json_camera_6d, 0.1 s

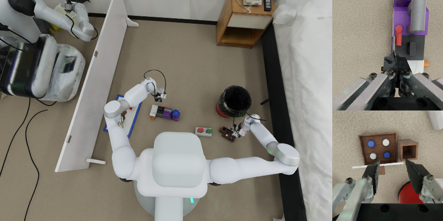R 580 178 1345, -5 32 95, -79 -59 16, 40. L -43 -78 1399, 27 38 89, -24 92 -32, 0. Camera 1491, 0 -32 -95
{"right": {"position": [0.580, 0.178, 1.345], "rotation": [-0.614, 0.739, -0.279, -0.788, -0.593, 0.163], "gripper": 0.040}, "left": {"position": [-0.043, -0.078, 1.399], "rotation": [0.932, 0.129, -0.340, -0.243, 0.917, -0.317], "gripper": 0.000}}

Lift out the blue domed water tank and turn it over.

{"right": {"position": [0.520, 0.155, 1.352], "rotation": [-0.709, 0.616, -0.344, -0.688, -0.711, 0.144], "gripper": 0.045}, "left": {"position": [-0.043, -0.078, 1.399], "rotation": [0.932, 0.127, -0.340, -0.241, 0.917, -0.318], "gripper": 0.000}}
